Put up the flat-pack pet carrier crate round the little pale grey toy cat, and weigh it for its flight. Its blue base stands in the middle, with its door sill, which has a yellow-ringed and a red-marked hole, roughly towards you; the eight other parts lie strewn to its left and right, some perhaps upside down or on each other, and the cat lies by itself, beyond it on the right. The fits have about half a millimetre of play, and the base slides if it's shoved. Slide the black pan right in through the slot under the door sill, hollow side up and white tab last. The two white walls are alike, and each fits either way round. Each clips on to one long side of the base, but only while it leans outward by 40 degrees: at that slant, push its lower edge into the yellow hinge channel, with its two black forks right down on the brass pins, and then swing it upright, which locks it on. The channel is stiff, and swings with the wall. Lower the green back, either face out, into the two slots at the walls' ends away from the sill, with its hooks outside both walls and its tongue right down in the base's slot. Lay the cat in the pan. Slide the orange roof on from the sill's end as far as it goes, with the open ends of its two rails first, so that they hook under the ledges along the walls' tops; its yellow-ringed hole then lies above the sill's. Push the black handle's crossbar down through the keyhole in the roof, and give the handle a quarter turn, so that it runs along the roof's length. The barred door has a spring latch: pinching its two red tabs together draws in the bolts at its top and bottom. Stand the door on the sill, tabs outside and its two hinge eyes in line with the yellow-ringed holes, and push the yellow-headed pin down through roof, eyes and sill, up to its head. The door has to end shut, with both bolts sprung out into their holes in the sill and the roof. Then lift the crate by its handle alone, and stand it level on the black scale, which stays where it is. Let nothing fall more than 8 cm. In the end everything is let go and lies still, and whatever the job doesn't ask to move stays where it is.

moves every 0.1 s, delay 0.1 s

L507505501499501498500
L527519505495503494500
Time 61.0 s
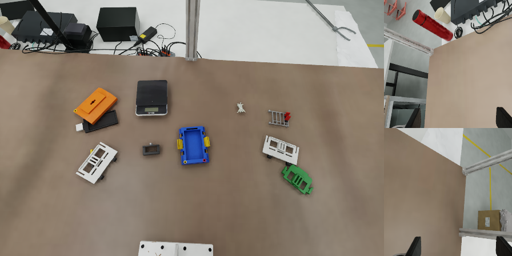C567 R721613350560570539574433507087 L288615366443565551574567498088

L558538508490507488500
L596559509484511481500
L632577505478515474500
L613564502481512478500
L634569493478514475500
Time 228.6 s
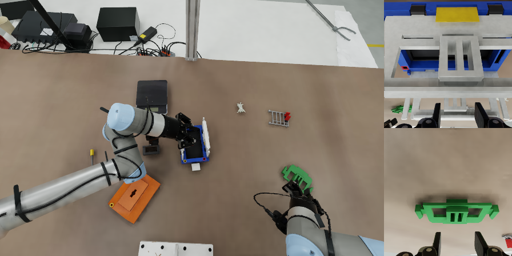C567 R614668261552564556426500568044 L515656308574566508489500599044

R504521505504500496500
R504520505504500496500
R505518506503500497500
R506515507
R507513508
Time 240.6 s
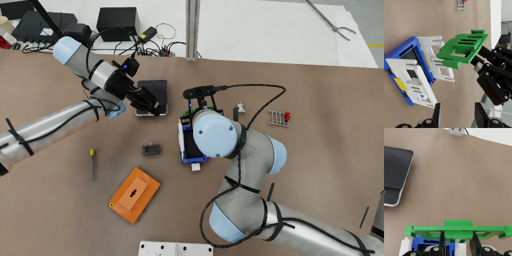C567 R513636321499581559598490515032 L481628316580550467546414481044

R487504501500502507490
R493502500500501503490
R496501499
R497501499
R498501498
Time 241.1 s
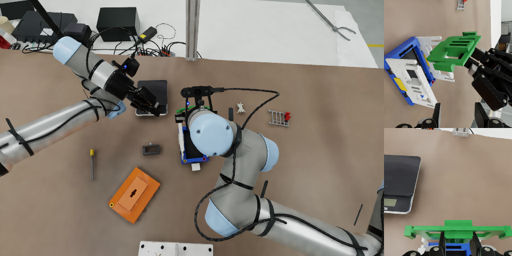C567 R508637322495580559599498511032 L481628316580550467546414481044

R498501498
R499501498
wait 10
R498501500500500497490
R497502499500500493490
R495503498500500490490
R493504498500500488490
R494505499500500490490
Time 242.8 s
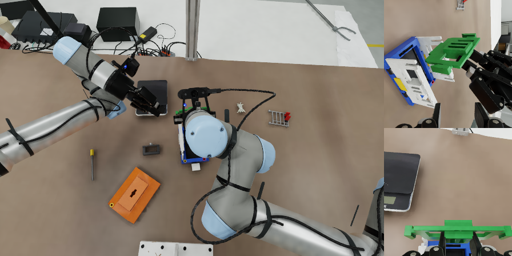C567 R508638321498580559599494512032 L481628316580550467546414481044

R496506499500500493490
R497507500500500496490
R498508500
R499508500
R499508500
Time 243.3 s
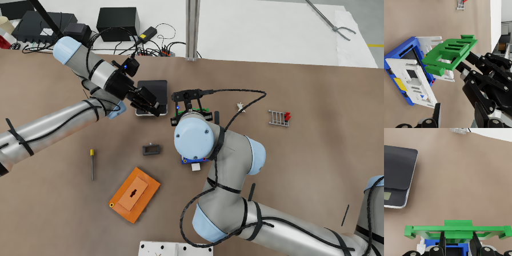C567 R507640321504580559598487512032 L481628316580550467546414481044

R496507500
R494506500
R496505500500500502490
R497504501499500504490
R499503501499500506490
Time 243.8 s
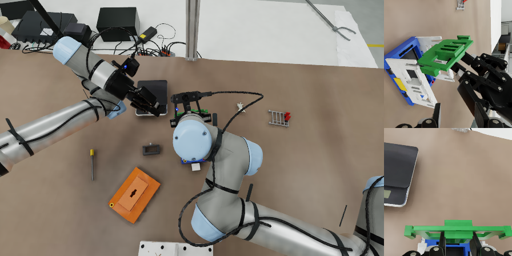C567 R506642321503580559598487512032 L481628316580550467546414481044

R502504501499500507490
R504503502499500507490
R505502502499500508490
R505504502499500508490
R505507502499500507490
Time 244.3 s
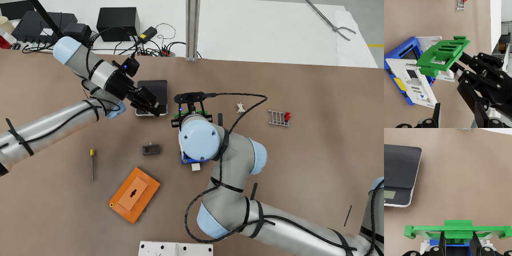C567 R506643321497581559599494512032 L481628316580550467546414481044

R505509502499500506490
R505508502499500505490
R504510502500500503490
R503510502
R502510502
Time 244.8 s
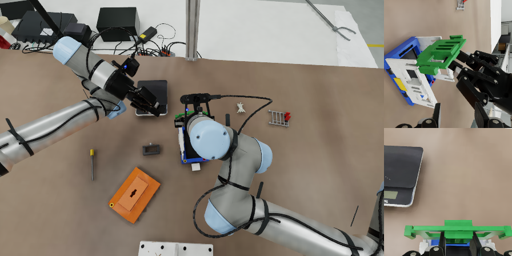C567 R507645321492581558599500513032 L481628316580550467546414481044

R502510501
R501510501
R501509500
R501508500
R501507500
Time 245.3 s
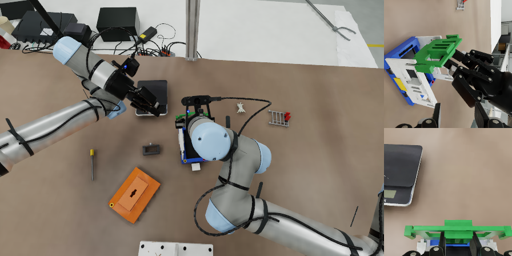C567 R507648321492581558599501513032 L481628316580550467546414481044

R501507501
R501506501
R501506501
R501506501
R501506500
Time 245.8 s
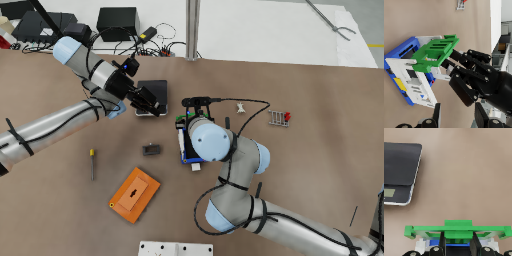C567 R507649321492581558599501513032 L481628316580550467546414481044

R501505500
R501505500
R500505500
R500505501
R500505501
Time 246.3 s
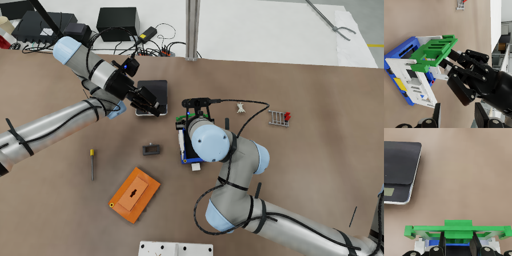C567 R507650321492581558599501513032 L481628316580550467546414481044

R500505501
R500505501
R500505500
R500504500
R500503500
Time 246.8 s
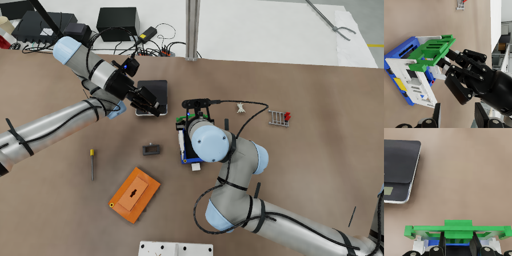C567 R508652321492581558599501513032 L481628316580550467546414481044

R500502500
R500502501
hold
hold
hold
hold
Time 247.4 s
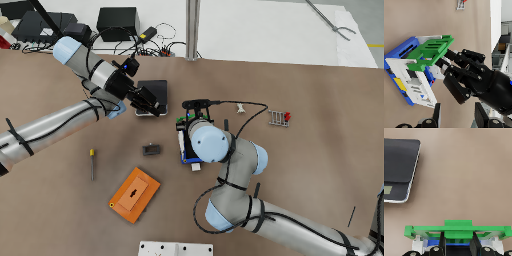C567 R508652321492581558599501513032 L481628316580550467546414481044

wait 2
R499499500
R499500499
hold
R500501498
R500501498
R499502498
R500502498
R500503497
R500503498
R500503499
R501503500
R501503500
R501503500
R500503500
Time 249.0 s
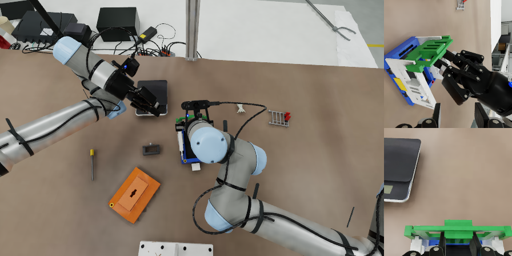C567 R507653321492581558599501512032 L481628316580550467546414481044

R500503500
R500502499
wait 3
R500504500
R500507500
R501507500
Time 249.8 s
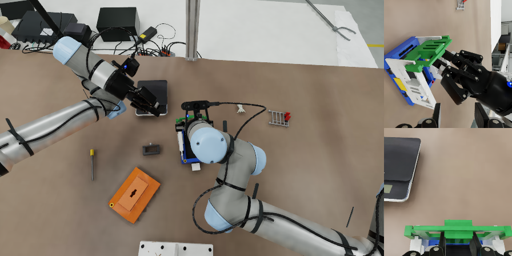C567 R507654321492581558599501512032 L481628316580550467546414481044

R501508500
R501508500
R501508501
R501509501
R501509501
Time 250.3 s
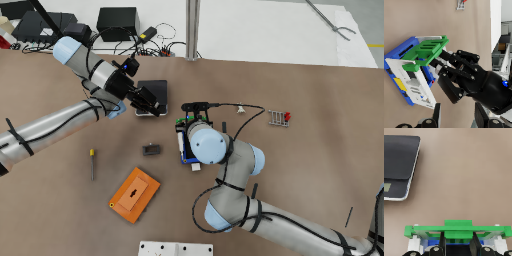C567 R507656321492581558599501513032 L481628316580550467546414481044

R501508500
R500507500
R500506500
R500506500
R500505500
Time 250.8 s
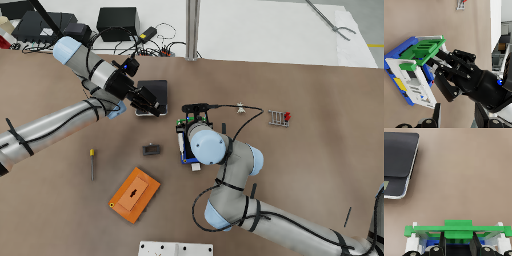C567 R507658321492581558599501513032 L481628316580550467546414481044

R500505500
R500504500
R500504500
R500503500
R500503500
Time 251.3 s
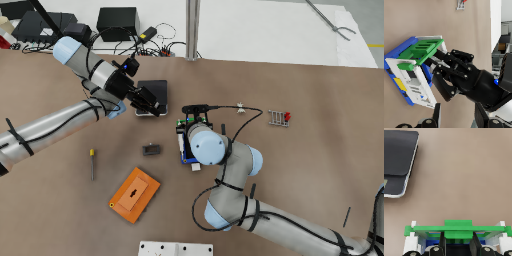C567 R507659321492581558599501513032 L481628316580550467546414481044

R500503500
R500504500
R501503500
R501504500
R501504500
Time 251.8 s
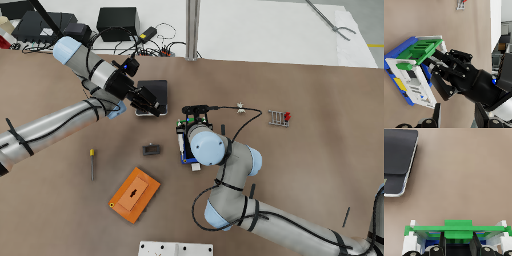C567 R507660321492581558599501513032 L481628316580550467546414481044

R501504500
R501504499
R501503499
R501502499
R501502500
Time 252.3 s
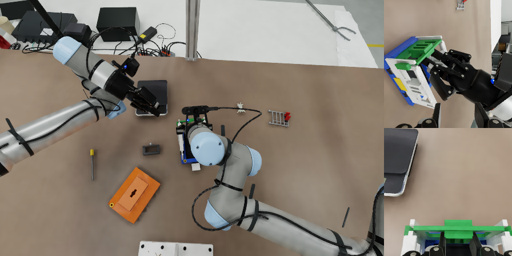C567 R507661321492581558599501513032 L481628316580550467546414481044

R501502500
R501502500
R501502499
R501502499
R501502499
R501502499
R501502499
R501502499
R501502499
R501502500
R502501499500500500514
R502501499500500500507
R502496496500500500507
R503491492500500500507
R503487490500500499507
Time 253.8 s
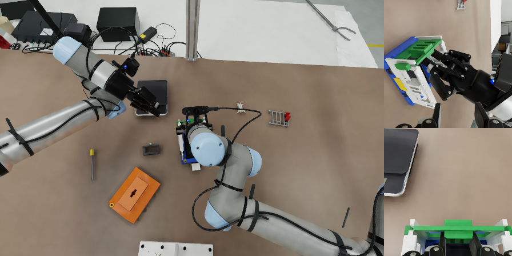C567 R507661321492581558599501513037 L481628316580550467546414481044

R502482488
R502480487
R502480487
R502485490
R501489494
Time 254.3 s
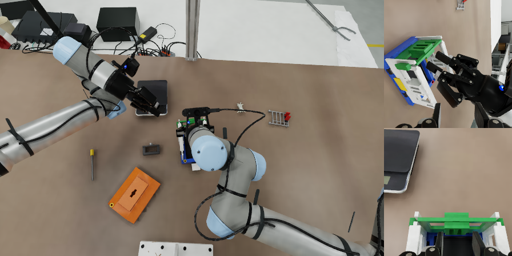C567 R508657317492581558599500513038 L481628316580550467546414481044

R501493497
R501496499
R500497500
R500498500
hold
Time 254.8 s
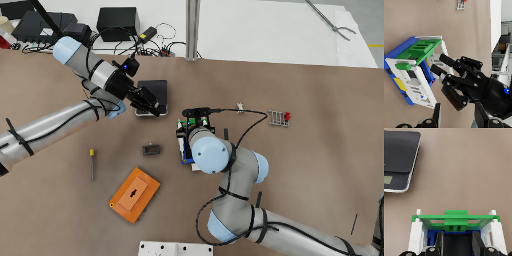C567 R508655316492581558599500513038 L481628316580550467546414481044

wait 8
L474504495
L425508483
L400509476
L410507479
L435504484
L462501490
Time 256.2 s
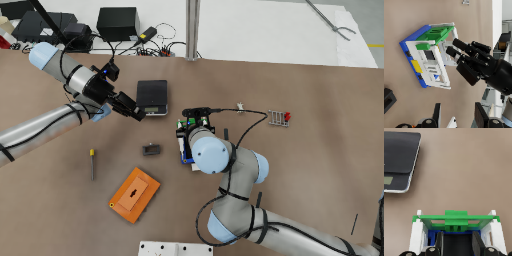C567 R508654316492581558599500513038 L463630312580550467546413481044

L480500495
L490500498
L495500500
L497500501
L498500501
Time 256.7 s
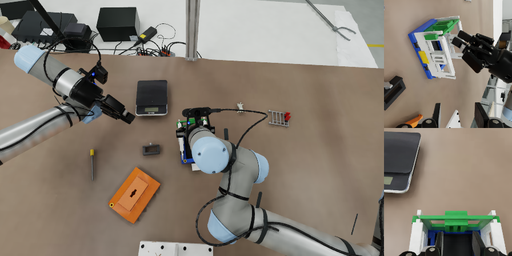C567 R508654316492581558599500513038 L457630310580550467546413481044

L498500501
L498500501
L498500501
L498500501
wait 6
R502488518500499500500
R505465550499495499500
R507452566499493498500
R505456559500494499500
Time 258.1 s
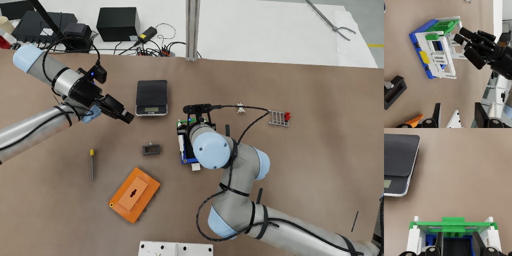C567 R509652320492581558599500514038 L456630310580550467546414481044

R504467542500495499500
R502480524
R500489512
R499494506
R499497503
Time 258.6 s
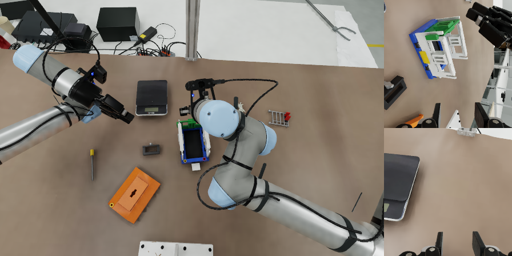C567 R510643332490581557598499519038 L456630310580550467546414481044

R499498501
hold
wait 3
R503504501499501499500
R514514508495500497500
R532528517489500494500
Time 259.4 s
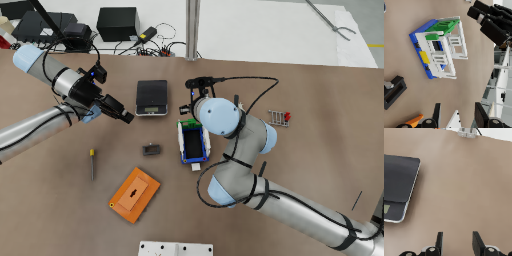C567 R510643333490581557598499519038 L456630310580550467546414481044

R554542528483500491500
R576552536476501490500
R595556540471503490500
R609554540467504492500
R587539529474504495500
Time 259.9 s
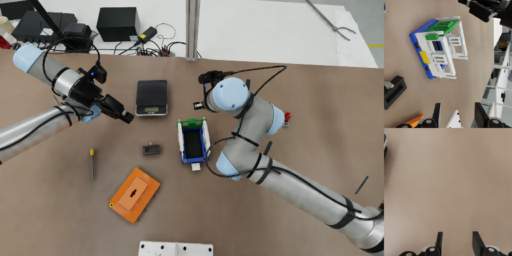C567 R527655341498591541598494519038 L456630310580550467546414481044

R590532526473505497500
R588523522474507500500
R588517520474508502500
R581511517477508503500
R563506513482507504500
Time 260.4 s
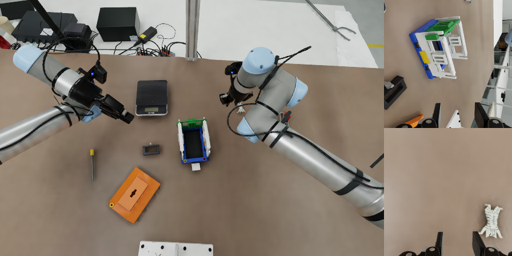C567 R555665350502599513599496515038 L456630310580550467546414481044

R542502508488505503500
R525501504493503502500
R513500502496501501500
R506500501
R503500501
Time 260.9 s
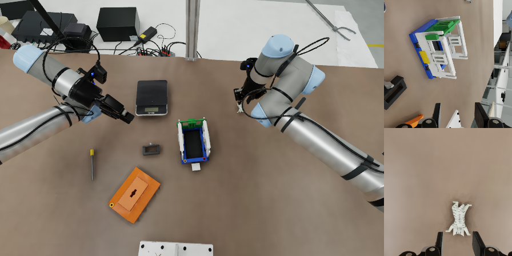C567 R567666352500600500599500511038 L456630310580550467546414481044

hold
hold
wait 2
R501506501500502500507
R502512501500503500507
R502517502500504500507
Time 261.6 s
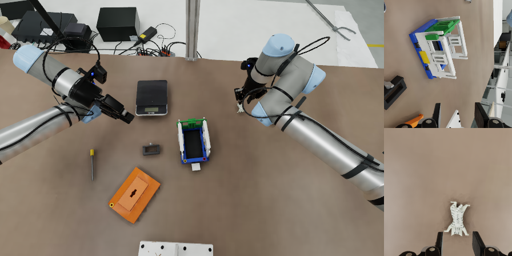C567 R568667352500600500599500511038 L456630310580550467546414481044

R501518502500504500507
R500521501500504500505
R500522501500504500500
R500523501500504500500
R500521501500504500500
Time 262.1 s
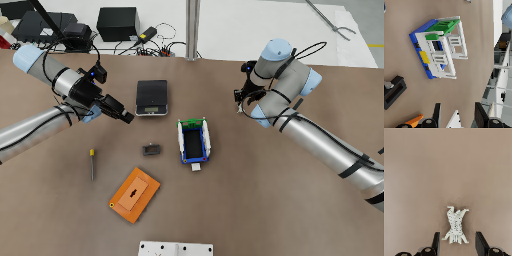C567 R569672353500600500600500506046 L456630310580550467546414481044

R500520501
R499518500
R499518499
R498517499
R498514499
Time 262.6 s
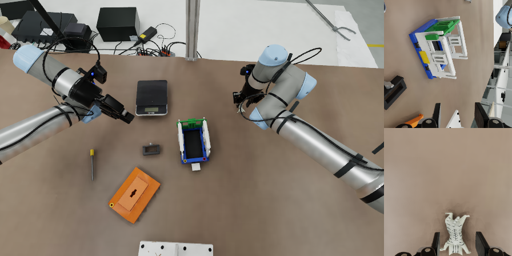C567 R569677354500600500600500503046 L456630310580550467546414481044

R498511499
R498508499
R498507499
R499506498
R499505498500500500460
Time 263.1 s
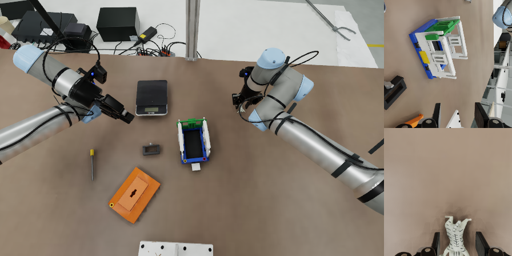C567 R569680354500600500600500503046 L456630310580550467546414481044

R499504498500500500460
R498503498500500500460
R498502499
R498502499500500500461
R498501499500500500476
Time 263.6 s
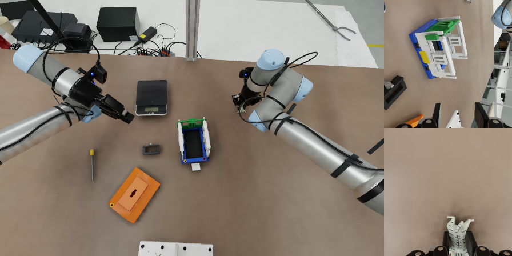C567 R569681354500600500600500503023 L456630310580550467546414481044

R499501499500500500479
R499501498500500500479
R499501498500499500479
R499501498
R499501498
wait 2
R500495499
R501489499
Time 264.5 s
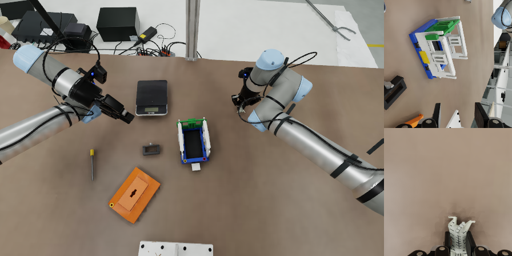C567 R569681354500600500600500504021 L456630310580550467546414481044

R501486500
R502482500
R502478502
R502479502
R502484502
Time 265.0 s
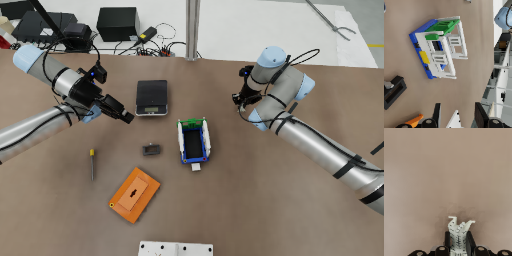C567 R568677353500600500600500504021 L456630310580550467546414481044

R502489501
R502494501
R502496501
R502498502
R502498502
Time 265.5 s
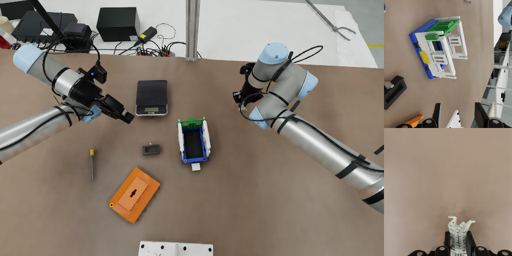C567 R568674353500600500600500504021 L456630310580550467546414481044

R502498502
R502498502
R502499502
R502499502
R502499502
R502499501
R502499501
hold
R499499500500502500490
R494497499500505500490
R486493496500509500490
R476488493500514500490
R465483489500519499490
R455478486500524499490
